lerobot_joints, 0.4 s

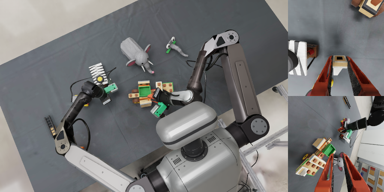R joints 48 159 -28 -40 -84 14, 311 8 275, 47 50 -73, 68 32 66, 21. L joints -27 146 -88 6 73 33, 476 198 67, -3 -19 -98, -100 0 3, 31. Camera 151 139 1281, 18 -10 -98, -49 -87 0
{"right_j1.pos": 47.7, "right_j2.pos": 159.3, "right_j3.pos": -27.6, "right_j4.pos": -39.9, "right_j5.pos": -83.8, "right_j6.pos": 14.2, "right_grip.pos": 21, "left_j1.pos": -27.0, "left_j2.pos": 145.7, "left_j3.pos": -88.0, "left_j4.pos": 5.8, "left_j5.pos": 73.1, "left_j6.pos": 32.6, "left_grip.pos": 31}

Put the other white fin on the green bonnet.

{"right_j1.pos": 44.1, "right_j2.pos": 161.6, "right_j3.pos": -31.4, "right_j4.pos": -43.7, "right_j5.pos": -84.1, "right_j6.pos": 9.3, "right_grip.pos": 21, "left_j1.pos": -28.9, "left_j2.pos": 145.5, "left_j3.pos": -86.7, "left_j4.pos": 2.6, "left_j5.pos": 74.0, "left_j6.pos": 24.1, "left_grip.pos": 18}
